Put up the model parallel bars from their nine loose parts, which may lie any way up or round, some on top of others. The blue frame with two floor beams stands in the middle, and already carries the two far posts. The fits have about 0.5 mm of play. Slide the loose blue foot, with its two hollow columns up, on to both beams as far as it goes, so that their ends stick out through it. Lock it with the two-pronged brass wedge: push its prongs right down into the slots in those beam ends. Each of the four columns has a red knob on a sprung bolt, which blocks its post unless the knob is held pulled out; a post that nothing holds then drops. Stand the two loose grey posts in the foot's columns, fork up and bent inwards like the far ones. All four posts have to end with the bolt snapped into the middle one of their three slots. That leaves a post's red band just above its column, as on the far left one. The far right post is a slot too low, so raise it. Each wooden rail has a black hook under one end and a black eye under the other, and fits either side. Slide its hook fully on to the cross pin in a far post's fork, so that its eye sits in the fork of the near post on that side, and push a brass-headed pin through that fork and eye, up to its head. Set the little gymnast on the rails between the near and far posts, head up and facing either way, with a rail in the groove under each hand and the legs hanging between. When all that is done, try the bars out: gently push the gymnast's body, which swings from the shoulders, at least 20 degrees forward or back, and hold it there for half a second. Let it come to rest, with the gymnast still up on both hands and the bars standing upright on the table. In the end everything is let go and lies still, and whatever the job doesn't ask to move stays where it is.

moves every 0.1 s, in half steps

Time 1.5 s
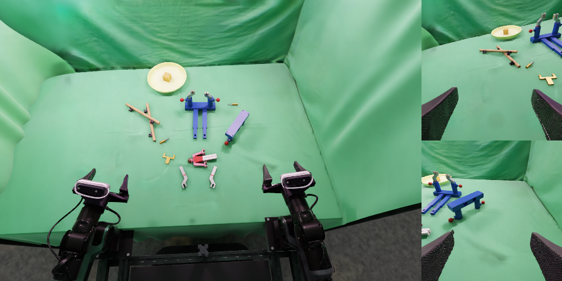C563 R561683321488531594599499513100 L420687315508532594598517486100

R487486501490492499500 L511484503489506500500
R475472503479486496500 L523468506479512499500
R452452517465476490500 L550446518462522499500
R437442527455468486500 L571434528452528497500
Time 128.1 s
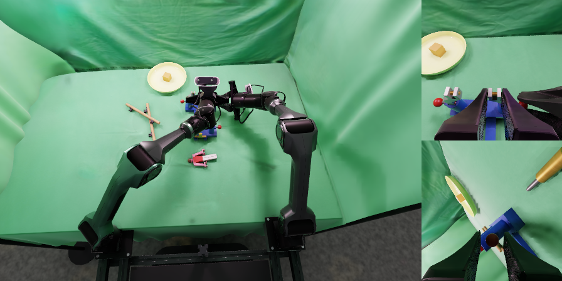C563 R512705403420550535519575437029 L499693403496557582600504502019

hold
hold
hold
hold
R494500497
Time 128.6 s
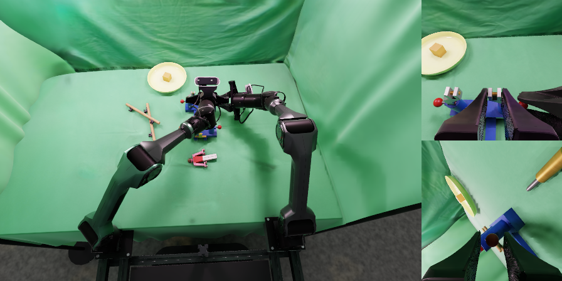C563 R512705403420550535519575437029 L499693403496557582600504503019

R487498496
R489498494
R493500496
R497498497
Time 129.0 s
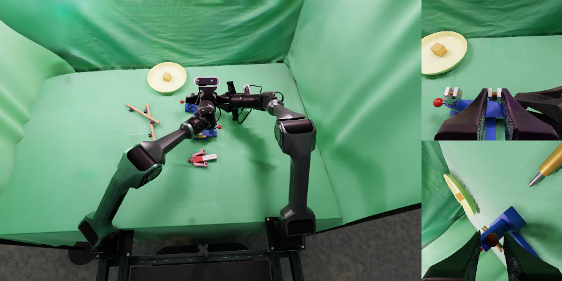C563 R510705403420550535519575437029 L499693403495557582600504503019

R501496499501500499479
R501498499501500499479
R501498499501500499490
R501498499501500499492
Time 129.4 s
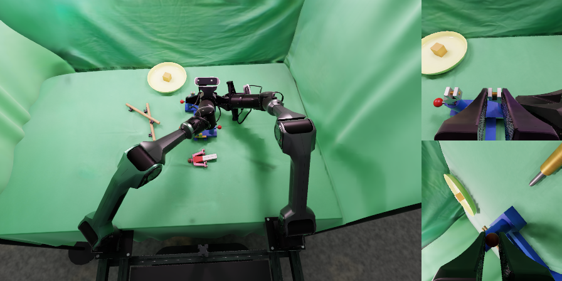C563 R510705403420550535519575437016 L499693403495557582600504503019

R501498499501500499492
R501498499501500499492
R507498499
R513498499
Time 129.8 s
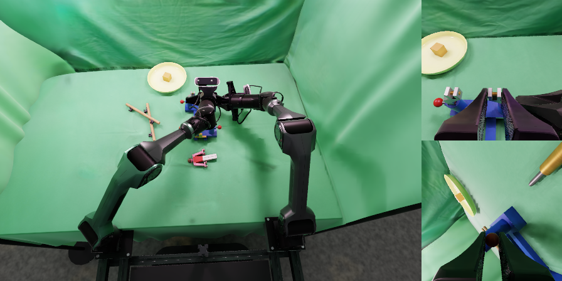C563 R510705403421550535519575437016 L499693403495557582600504503019

R518498498
R523498500
R520498500
R514498500
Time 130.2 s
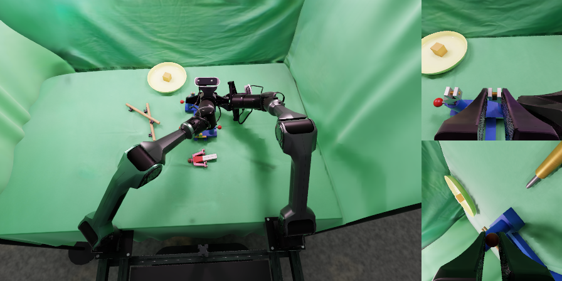C563 R511705403421550535519575437016 L499693403495557582600504503019

R511498500
R511498500
R511498500
R511498500
R511498500
R508498500
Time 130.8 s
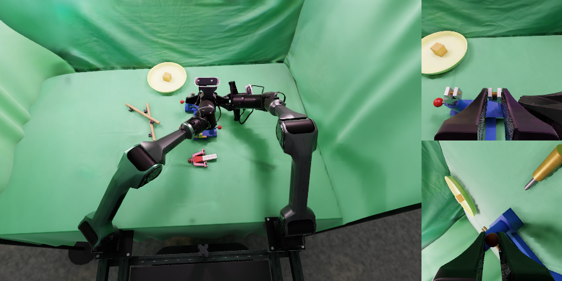C563 R512705403421550535519575437016 L499693403495557582600504503019

R506498500
R506498500
R504498501
R504498501
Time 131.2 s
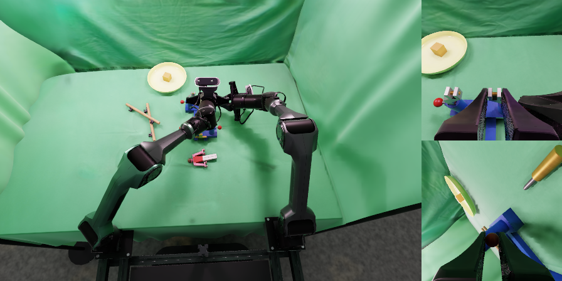C563 R512705403421550535519575437016 L499693403495557582600504503019

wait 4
L500490500501502499490
L503480497504502499490
L506482497
L503484497
L501484499
L501484499
L501484499
L501484499
L501486499
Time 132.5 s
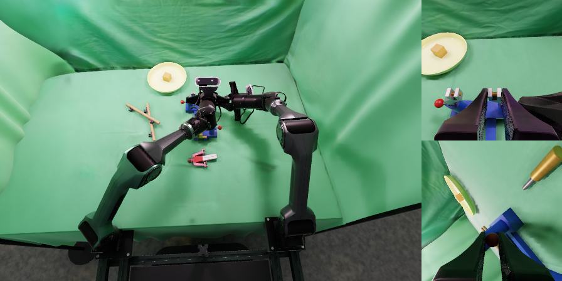C563 R512705402420550535520575437016 L499691403495556583600504503019

L501490499
hold
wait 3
R496500501
R492502500
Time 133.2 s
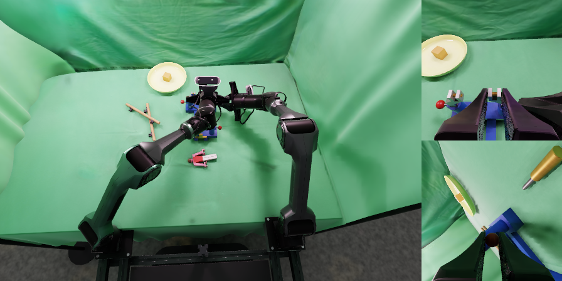C563 R512705402420550534520575437016 L499690403496555583600504502019

R492502500500500500514
R492502500500500500514
R492502500499500501509
R484504496
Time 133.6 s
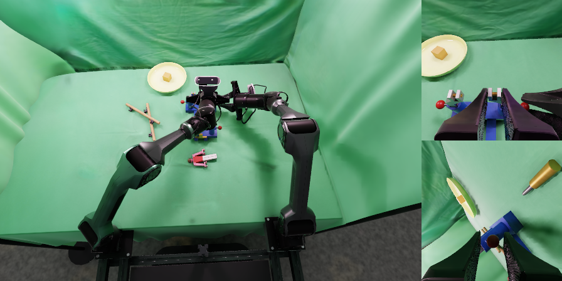C563 R514704403421550536520576438029 L499690403496555583600504502019

R479504493
R479504493
R483504494
R489504497
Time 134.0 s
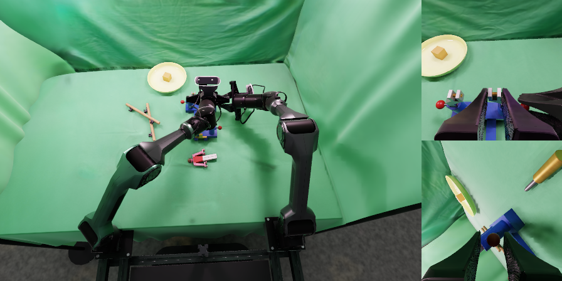C563 R512704403421550535520576438029 L499690403496555583600504502019

R493504499 L500506500
R499504501 L500510500
R501504501 L500514500
L500514500
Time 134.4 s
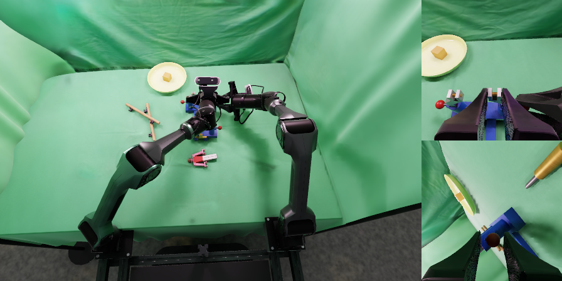C563 R512705403420550534520575437029 L499691403496555583600504502019

L500516500
L500518500500498500490
L500516500
L500514500
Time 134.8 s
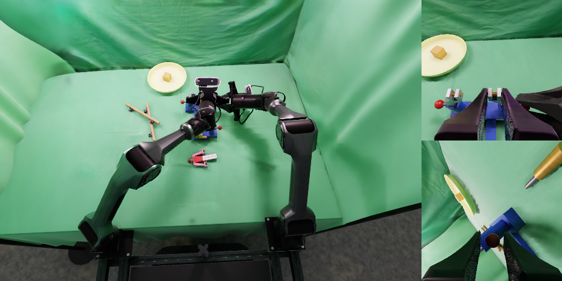C563 R512705403420550534520575437029 L499691403496555584600504502019

L500514500
L500514500
L500514500
L500512500
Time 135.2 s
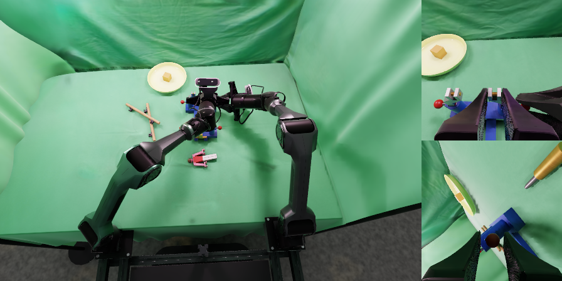C563 R512705403420550534520575437029 L499692403496555584600504503019

L500508500
L500504500
hold
hold
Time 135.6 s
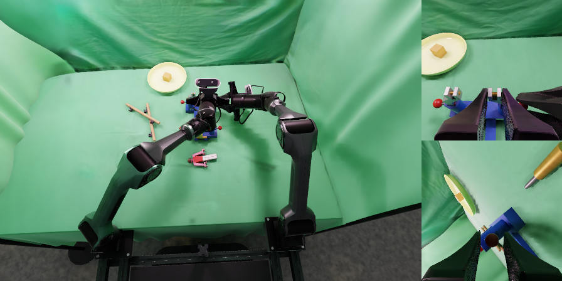C563 R512705403420550534520575437029 L499693403495555584600504503019

L499500499
L499500499501498501490
hold
hold
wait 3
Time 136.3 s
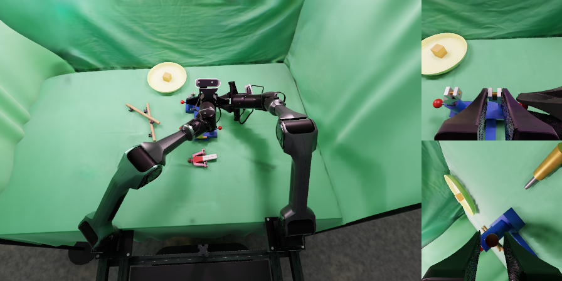C563 R512705403420550534520575437029 L499693403495554584600504503019

hold
hold
hold
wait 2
R511494494 L501500499501500501514
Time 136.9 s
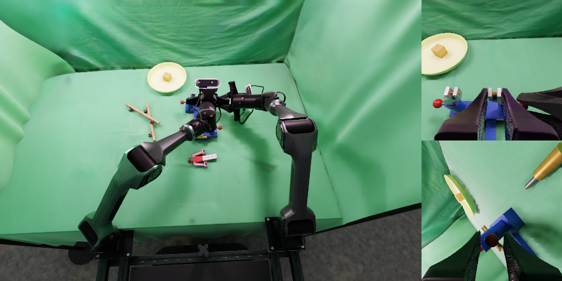C563 R512705403420550535520575437029 L499693403494554584600504504020

R523488491 L500500500501500501512
R538476484 L500500500501500499508
R545464474 L501496504
R544450464501496493500 L503486497
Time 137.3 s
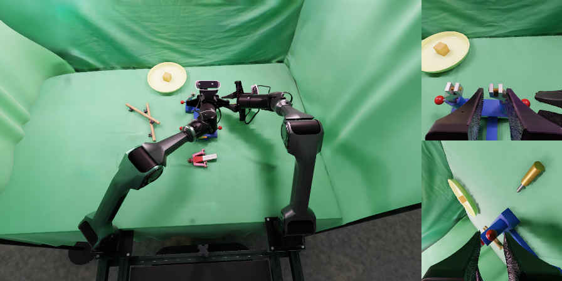C563 R517703402421550536518575436029 L498694402492554584600505505030

R538440459501496484500 L503478489
R538446436504498462540 L501468473
R543458416505500441540 L507460459
R555470413516506426525 L495450448500496494500
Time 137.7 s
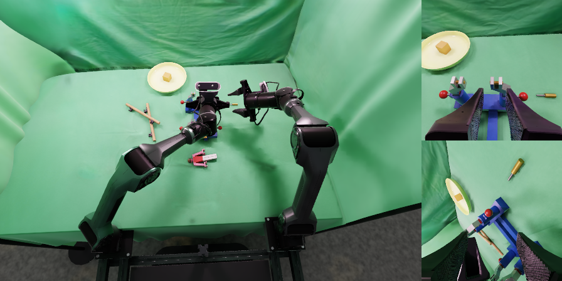C563 R525693393430561537530572438064 L499692398493555583600506505030

R560476419526508419506 L483446444499490493500
R567468435542506421500 L426462464491472489506
R575458450555502422500 L378482484486456483506
R583446470565496423500 L349506502480444480500
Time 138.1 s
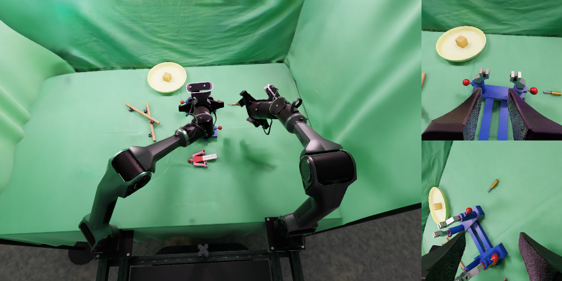C563 R537687379466577554563561452069 L488686391484559579598502519035

R586436487569492425500 L335520517479438479500
R571428500573480429500 L336530518479438479500
R554424505575472433500 L340538514480440480500
R518430498569458439500 L344542507481440479500
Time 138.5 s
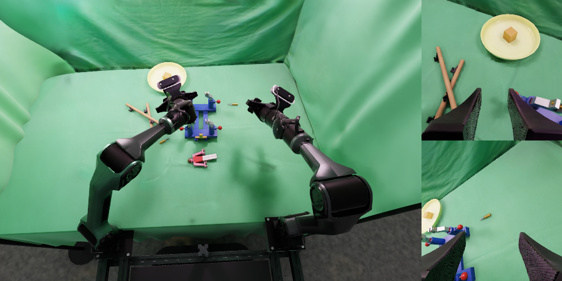C563 R549678378487560579588544481069 L461692394465569563586498551035

R494436494563448442500 L349544502481440479500
R465456479553436449500 L353554498483442477500
R443474464542428454500 L356564495483444480500
R423504438528418460500 L381568501486456483500
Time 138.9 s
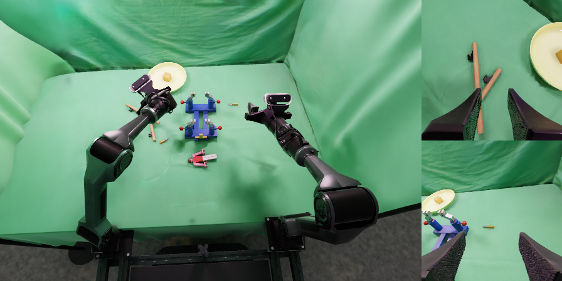C563 R547673376477544587597519516069 L440698395456577545567495574035

R416528420517416463500 L405570502489468486500
R424544414504424473500 L436558505493480490500
R437550413497434477500 L462548507497490492500
R457540430493452487500 L484530507500496494500
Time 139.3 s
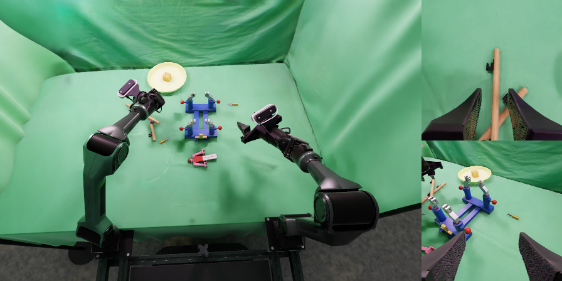C563 R535679363448547572581500558069 L425708394452581533555498584035

R470532442491464492500 L496516507
R481518465494480497500 L499508504
R487510479496488499500 L501504504
R493504487 L501504504
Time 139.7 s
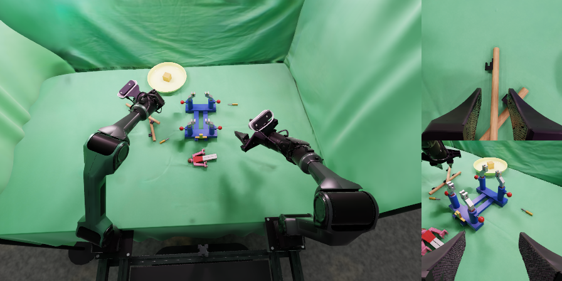C563 R533682358443550565574499567069 L425709395453582533555498584035

R493502490 L501504504
R494502492 L500504503
R493500493
R494500494
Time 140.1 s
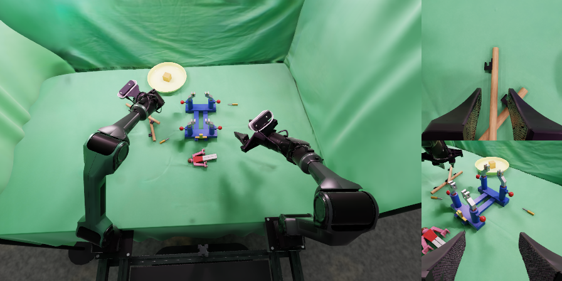C563 R532682357442550564574499568069 L425710395453582534555497584035

R497502494
R499502496
hold
hold
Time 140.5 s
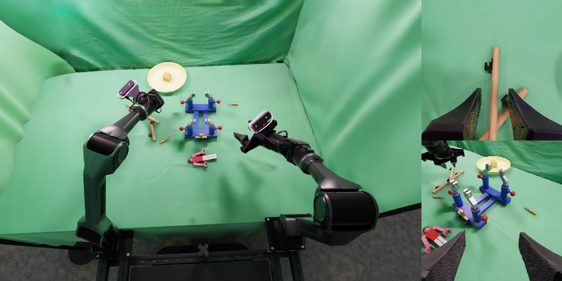C563 R532683357441551563573500568069 L425710395454582533554497584035

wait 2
L492514506
L486528511
L480532514
L485524510
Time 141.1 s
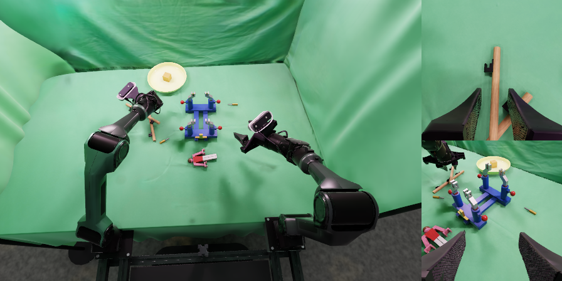C563 R532683357441551563573500568069 L423714396454583532554497584035

L487516510
L489512511
L490510513
L489510511
